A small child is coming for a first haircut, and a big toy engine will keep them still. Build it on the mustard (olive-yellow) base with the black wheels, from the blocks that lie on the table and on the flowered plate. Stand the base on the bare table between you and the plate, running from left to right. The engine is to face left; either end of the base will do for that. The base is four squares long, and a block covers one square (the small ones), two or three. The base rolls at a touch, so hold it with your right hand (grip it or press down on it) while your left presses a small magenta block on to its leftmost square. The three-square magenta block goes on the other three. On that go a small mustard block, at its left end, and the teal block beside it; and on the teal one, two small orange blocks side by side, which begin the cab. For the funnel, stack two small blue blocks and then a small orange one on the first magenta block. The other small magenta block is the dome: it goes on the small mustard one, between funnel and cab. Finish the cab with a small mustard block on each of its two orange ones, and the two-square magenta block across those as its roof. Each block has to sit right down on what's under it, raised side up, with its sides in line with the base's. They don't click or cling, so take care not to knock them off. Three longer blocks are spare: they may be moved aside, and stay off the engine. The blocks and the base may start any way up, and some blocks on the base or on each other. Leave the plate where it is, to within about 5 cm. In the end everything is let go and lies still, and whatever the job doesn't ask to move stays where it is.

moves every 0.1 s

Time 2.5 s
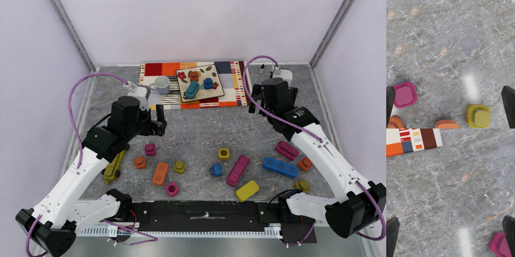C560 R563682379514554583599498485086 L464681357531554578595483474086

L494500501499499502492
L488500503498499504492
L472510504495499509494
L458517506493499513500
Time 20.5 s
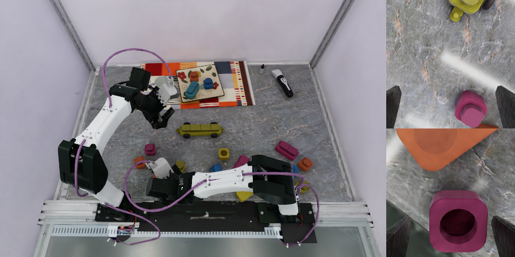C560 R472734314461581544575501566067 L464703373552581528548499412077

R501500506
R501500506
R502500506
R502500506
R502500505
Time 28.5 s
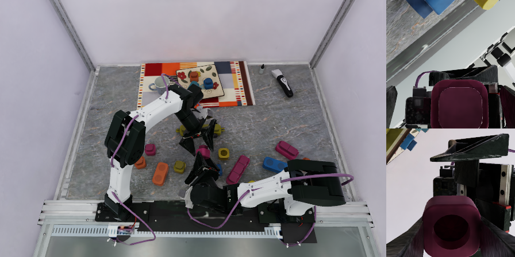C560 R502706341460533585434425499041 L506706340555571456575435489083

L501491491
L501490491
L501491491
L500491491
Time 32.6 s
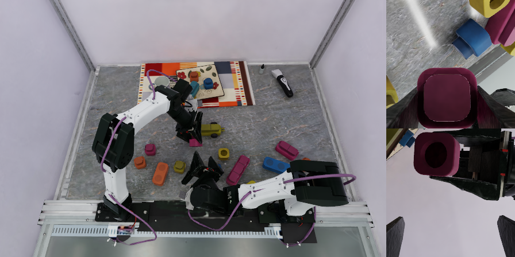C560 R503704338460533586434425498078 L498712354556582490579443476042

R501498484486500502500 L446468551562494514490
R491505499473500502500 L436462532560498518490
R480516520456502505500 L436465512549501521490
R475529531444501508500 L438470501540503521490
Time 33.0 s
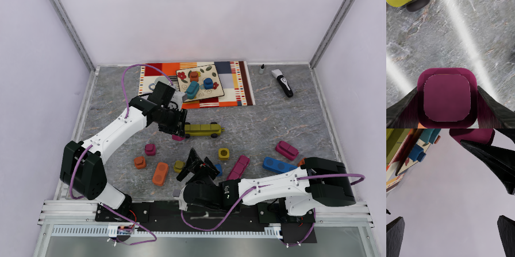C560 R498699340459546578442420516078 L481706358544584531585472455042

R477537531436499512500 L449478500530502518490
R477544523433496515500 L456486499522501515490
R481545517434494518500 L467490500516500511490
R484540514436495522500 L474491501512500508490
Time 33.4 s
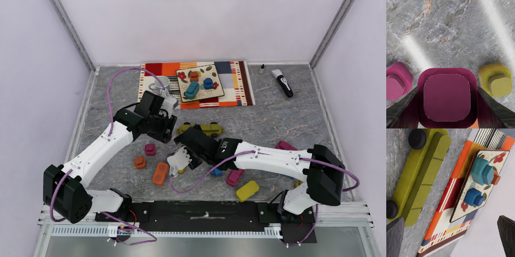C560 R495704358451572550460431560078 L470704355535582544585492447042

R490532515439497527500 L481491503509499505490
R493524516442499531500 L484491504507498503490
R500521517446500533500 L488492505506497502490
R505518518450501535500 L491492504506497502490
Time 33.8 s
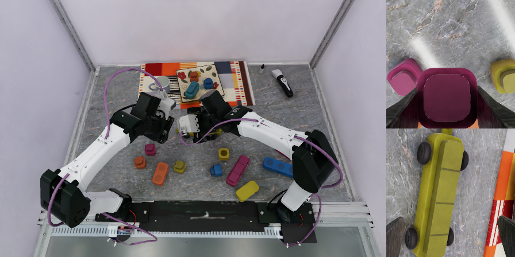C560 R499710372434572522483458589078 L467704355534582546584496446042

R509517515456500533500 L493492503505497501490
R509514514462500532500 L494491503505497501490
R503510509471499529500 L494491503505497500490
R499508506478498526500 L494491503505497500490
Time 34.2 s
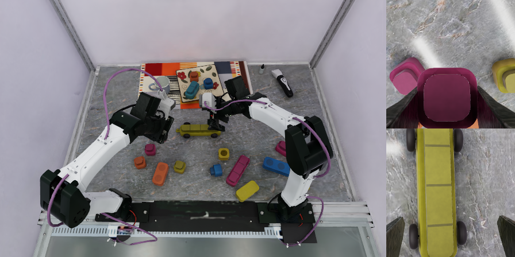C560 R508715382420559510502485599078 L466704355533582547584497446042

R493508499484496521500 L495492503505498500490
R492512495486495516500 L497495503503498500490
R491515490488495512500 L498499503
R491517487489494509500 L500501503
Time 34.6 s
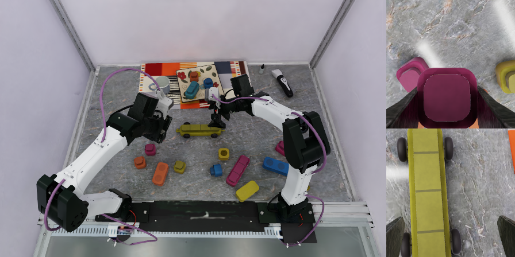C560 R508716385414551508504491600078 L465702355532580550585499448042

R491514485491495507500 L501501502
R492512485491495506500 L502501502
R493511485491495506500 L502501502
R494511485491495505500 L502501501
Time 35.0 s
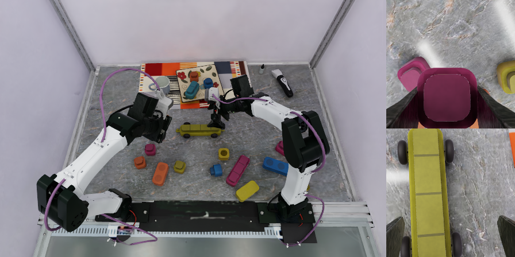C560 R508717385413550508504492600078 L465702355532580550585499448042

R494511485492495505500 L502501501
R494511485492495505500 L502500501
R495511486492495505500
R496507489494496504500
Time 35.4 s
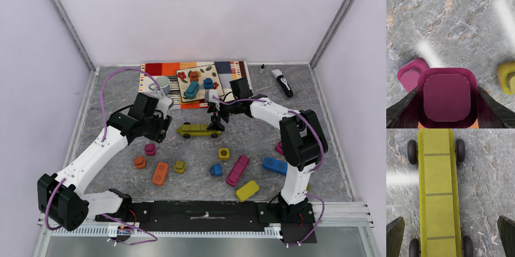C560 R507720382412548503502498600078 L465703355532580550585499448042

R497501493497497503500
R498496497499498502500
R499496499
R500497501
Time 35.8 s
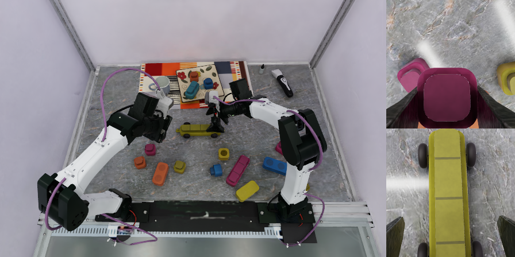C560 R506720381411546500500500600078 L465703356532580550585499448042

R500498501
R500498502
R500498501
R500498502
R500498502
R501498502
R501498502
R501498502
R500499501
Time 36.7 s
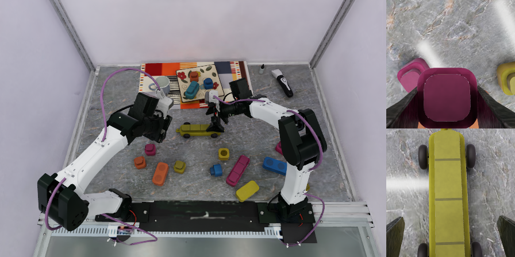C560 R506719381411545499500500600078 L465703356532580550585499448042

hold
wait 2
R497505499
R493510497501499500500
R488521497
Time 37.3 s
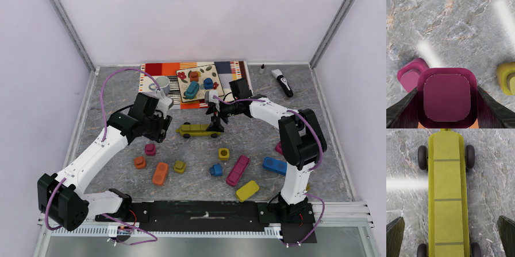C560 R505719381411545500499499600078 L465703356532580550585499448042

R484529497501498500500
R484535496
R486536497
R489530498
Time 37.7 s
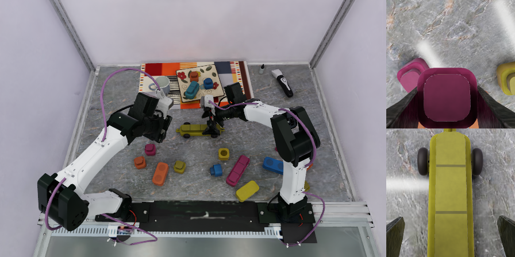C560 R501726381411545497497500600078 L465703356532580550585499448042

R491524499
R492521498
R494518498
R494518497
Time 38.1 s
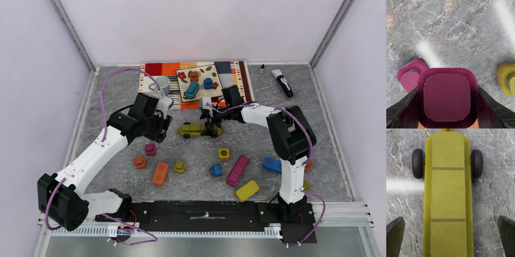C560 R500729381411545498497498600078 L465703356532580550585499448042

R494519497
R494520496
R495520495
R496519495
